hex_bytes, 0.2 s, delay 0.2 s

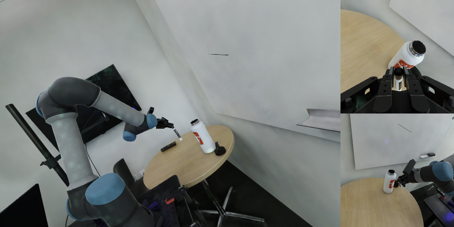R -151 261 1043, 67 71 22, 62 -37 -69, 16. Camera 546, -10 18 98, 87 50 0

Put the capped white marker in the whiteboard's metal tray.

7CB9C59257AE799749FFD
